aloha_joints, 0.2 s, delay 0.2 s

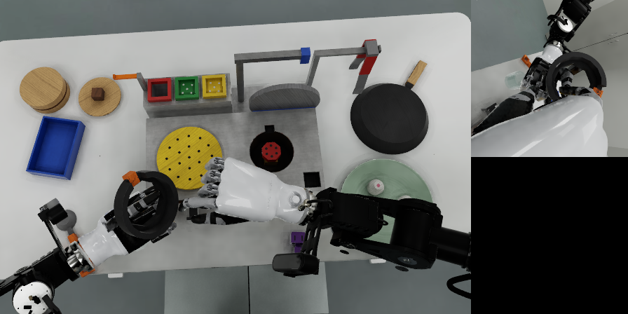R joints 47 -24 12 100 -113 -34 13, 267 82 223, -14 89 -43, 33 45 83, 26, tips -1 124 193, 0 171 211, -15 120 159, -37 126 154, -58 132 150. L joints -15 57 -26 -108 -18 -26 -10, 309 125 212, 32 -68 66, 58 -41 -70, 8, tips 6 113 199, 7 157 212, 18 115 159, 40 119 155, 62 123 151. Camera 150 -4 866, 30 1 -95, -5 -100 -3
[-0.256, 0.987, -0.462, -1.887, -0.316, -0.459, -0.172, 0.08, 0.006, 0.113, 0.199, 0.007, 0.157, 0.212, 0.018, 0.115, 0.159, 0.040, 0.119, 0.155, 0.062, 0.123, 0.151, 0.822, -0.414, 0.204, 1.754, -1.975, -0.598, 0.232, 0.27, -0.001, 0.124, 0.193, 0.000, 0.171, 0.211, -0.015, 0.120, 0.159, -0.037, 0.126, 0.154, -0.058, 0.132, 0.150]

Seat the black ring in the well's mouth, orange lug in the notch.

[-0.255, 0.986, -0.461, -1.887, -0.315, -0.459, -0.173, 0.00, 0.006, 0.113, 0.199, 0.007, 0.157, 0.212, 0.018, 0.115, 0.159, 0.040, 0.119, 0.155, 0.062, 0.123, 0.151, 0.820, -0.399, 0.199, 1.746, -1.985, -0.599, 0.227, 0.24, -0.001, 0.124, 0.193, 0.000, 0.171, 0.211, -0.015, 0.120, 0.159, -0.037, 0.126, 0.154, -0.058, 0.132, 0.150]
